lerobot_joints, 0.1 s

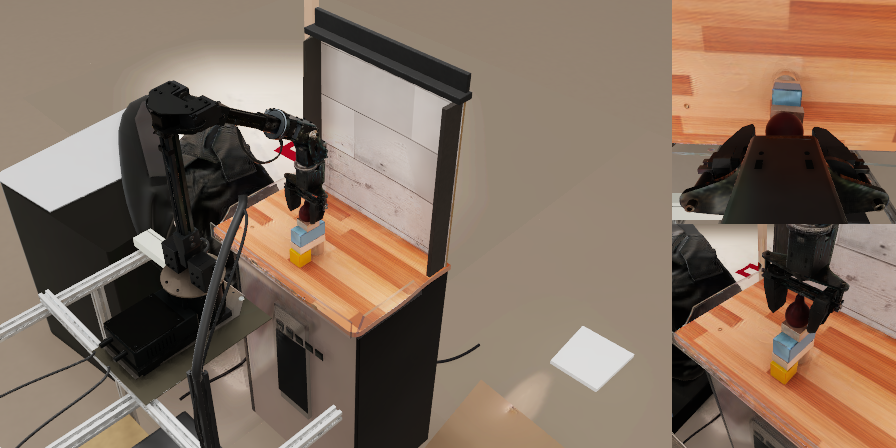R joints 2 -1 35 2 58 -2, 250 1 113, -2 1 -100, 2 -100 -1, 50. Camera -494 -809 975, 55 54 -63, 70 -71 0
{"j1.pos": 2.2, "j2.pos": -1.2, "j3.pos": 34.6, "j4.pos": 2.1, "j5.pos": 58.4, "j6.pos": -1.6, "grip.pos": 89}

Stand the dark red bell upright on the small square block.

{"j1.pos": 2.3, "j2.pos": -7.0, "j3.pos": 31.3, "j4.pos": 1.7, "j5.pos": 65.1, "j6.pos": -1.2, "grip.pos": 90}
